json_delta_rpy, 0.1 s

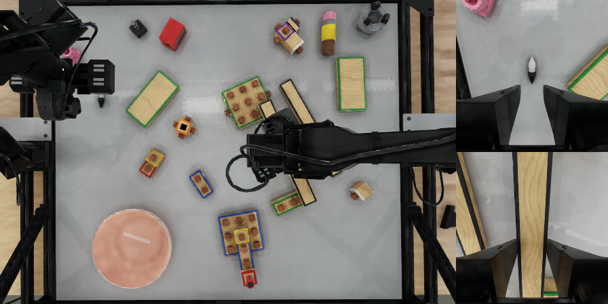R -2 -137 48, -1 0 -100, -40 91 0, 31. L 148 305 98, 1 0 -100, -3 -100 0, 23. Camera -5 -6 716, 1 1 -100, -1 -100 -1

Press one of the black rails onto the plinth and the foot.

{"right": {"position": {"x": 0.1, "y": -0.2, "z": -2.0}, "grip": 0.00}, "left": {"grip": 0.30}}
